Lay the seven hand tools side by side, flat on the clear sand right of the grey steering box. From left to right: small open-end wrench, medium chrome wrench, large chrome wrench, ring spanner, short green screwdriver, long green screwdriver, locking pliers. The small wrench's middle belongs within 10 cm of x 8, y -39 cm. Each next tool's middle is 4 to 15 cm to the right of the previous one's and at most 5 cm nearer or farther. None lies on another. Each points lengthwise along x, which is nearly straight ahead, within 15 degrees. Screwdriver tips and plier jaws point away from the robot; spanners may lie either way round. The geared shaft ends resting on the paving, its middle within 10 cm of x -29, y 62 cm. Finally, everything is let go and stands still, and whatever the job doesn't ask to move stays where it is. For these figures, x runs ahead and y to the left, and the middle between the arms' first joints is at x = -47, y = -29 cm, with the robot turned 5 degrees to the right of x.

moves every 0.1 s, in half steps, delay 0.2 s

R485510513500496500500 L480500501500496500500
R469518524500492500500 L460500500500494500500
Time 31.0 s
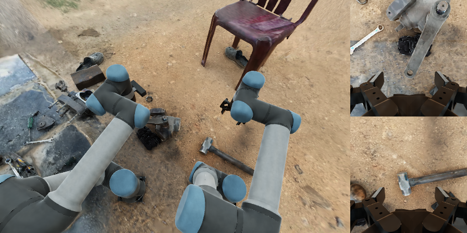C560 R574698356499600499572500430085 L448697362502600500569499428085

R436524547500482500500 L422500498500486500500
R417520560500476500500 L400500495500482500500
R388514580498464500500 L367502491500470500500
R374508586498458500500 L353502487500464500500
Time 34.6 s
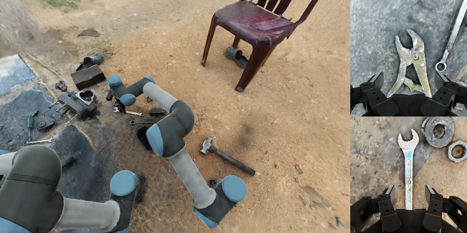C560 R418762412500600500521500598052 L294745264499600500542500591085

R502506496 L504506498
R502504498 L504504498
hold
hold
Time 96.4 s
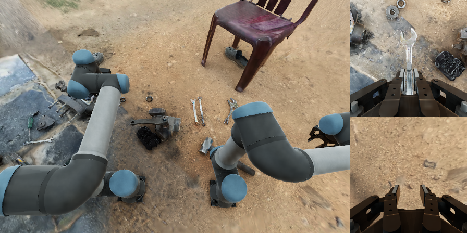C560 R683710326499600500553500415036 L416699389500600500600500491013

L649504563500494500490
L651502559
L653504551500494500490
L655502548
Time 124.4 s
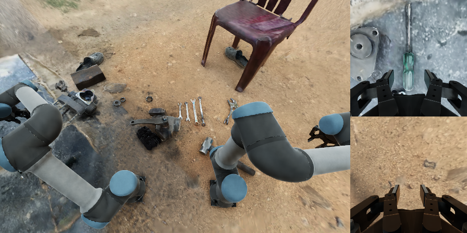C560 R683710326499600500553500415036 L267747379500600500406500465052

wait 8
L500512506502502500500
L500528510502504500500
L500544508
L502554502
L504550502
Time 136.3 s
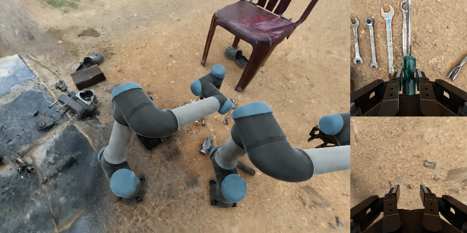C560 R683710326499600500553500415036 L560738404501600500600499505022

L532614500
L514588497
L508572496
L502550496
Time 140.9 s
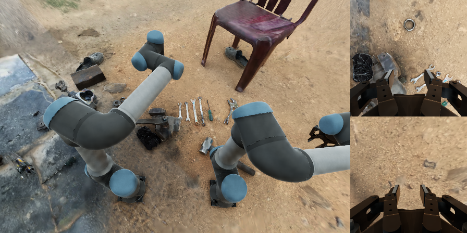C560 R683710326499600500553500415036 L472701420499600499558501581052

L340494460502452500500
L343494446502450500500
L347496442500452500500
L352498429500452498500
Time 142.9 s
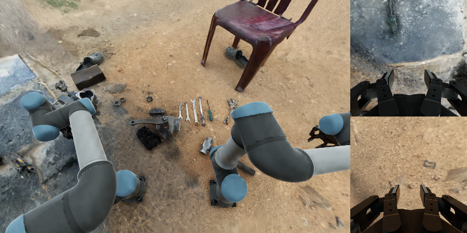C560 R683710326499600500553500415036 L363718341500600500439500579052

L451584398500494500500
L466584430
L475580447
L489564475
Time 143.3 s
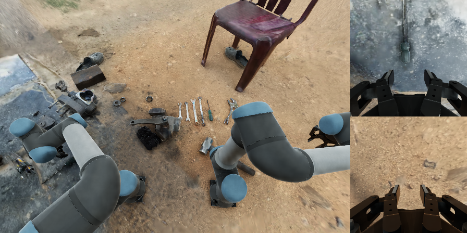C560 R683710326499600500553500415036 L352732321500600500433500574052

L495550484
L500526494
L500510494
hold
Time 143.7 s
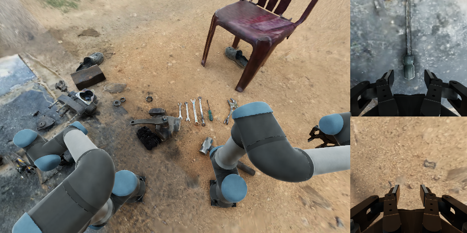C560 R683710326499600500553500415036 L350744316500600500433500575052

hold
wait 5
L502520500500498500500
L504538502500496500500
L502556502
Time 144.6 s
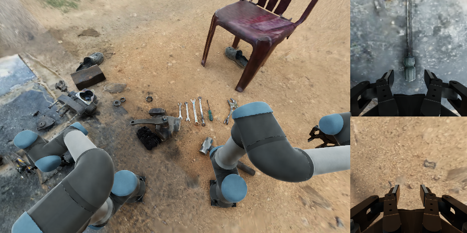C560 R683710326499600500553500415036 L350744316500600500433500574052

L502560502
L500554502
L502544500
L500526502
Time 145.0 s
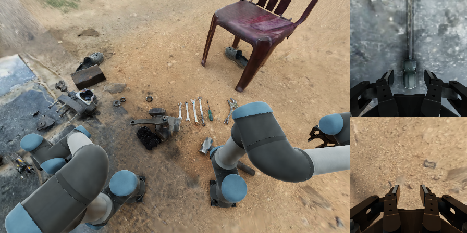C560 R683710326499600500553500415036 L350753316500600500432500573052

L502516500
L500506502
hold
hold
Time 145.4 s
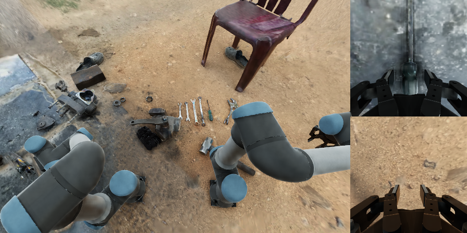C560 R683710326499600500553500415036 L350757316500600500432500573052

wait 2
L500502502
L500504502
L500506500
L500506500
L500506500
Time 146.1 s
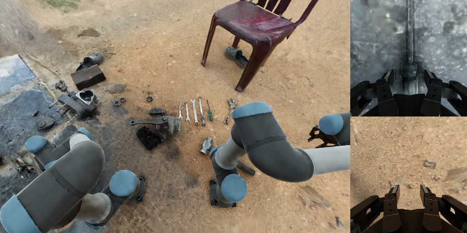C560 R683710326499600500553500415036 L350758316500600500432500573052

L500506500
L502506500
L502506498
L500500500
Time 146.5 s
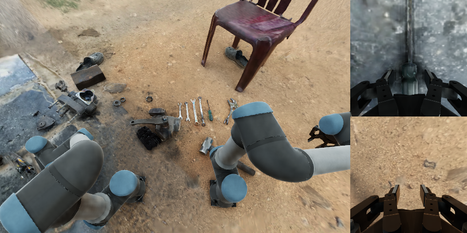C560 R683710326499600500553500415036 L350759316500600500432500573052

L500500500
hold
hold
hold
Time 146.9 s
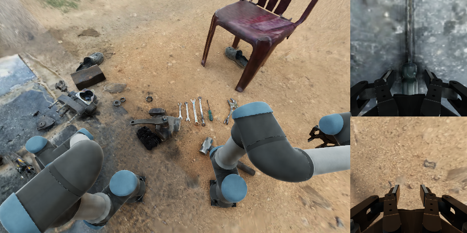C560 R683710326499600500553500415036 L350759316500600500432500573052

L500492500
L500482500
L500484500
L500492500
L500498500500500500486
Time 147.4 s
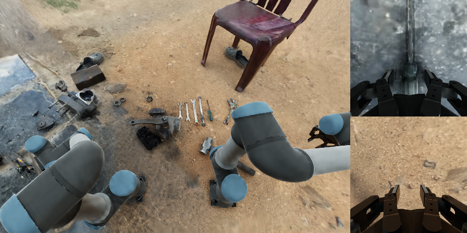C560 R683710326499600500553500415036 L350758316500600500432500573052

L500498500500500500486
L500498498500500500475
L498498500500500500488
L498498500500500500463
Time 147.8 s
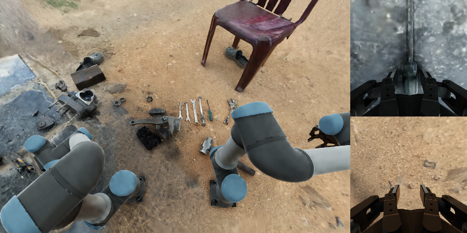C560 R683710326499600500553500415036 L350757316500600500432500573037

L498498500500500500474
L500500498500500500475
L500500498500500500476
L500494498500500500476
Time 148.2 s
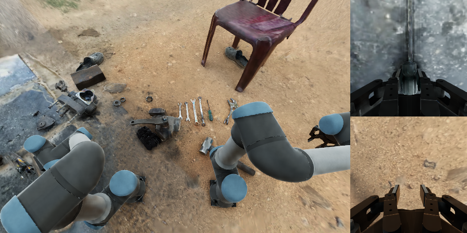C560 R683710326499600500553500415036 L350757316500600500432500573024

L500488498
L500470500
L498456500
L498440500
L498436500
L500444502
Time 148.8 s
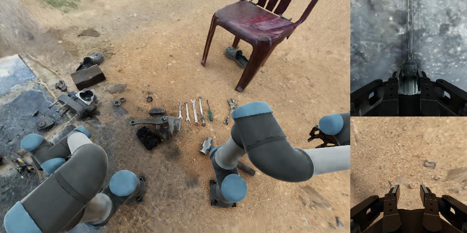C560 R683710326499600500553500415036 L350751316501600500432501573024

L498458502
L498478500
L498490500
hold
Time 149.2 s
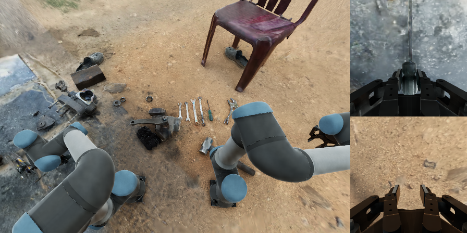C560 R683710326499600500553500415036 L350743316501600500432501573024

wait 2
L507482514
L511466525
L525436551
L531418565500504500490
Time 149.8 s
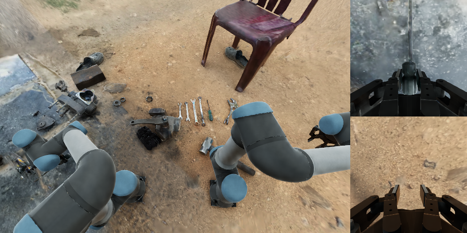C560 R683710326499600500553500415036 L351740317500600500432501573024

L545398590500512502490
L553394601500520502490
L564398615500526500490
L568406619500528500490
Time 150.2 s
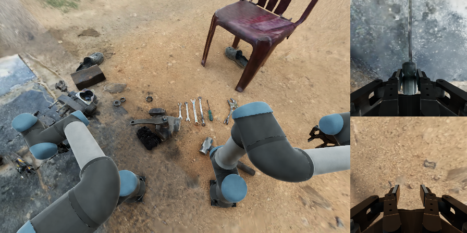C560 R683710326499600500553500415036 L357725329500600500435500576024

L574422622500532500490
L580430626502534500490
L588446628500536500490
L595456629500536500490
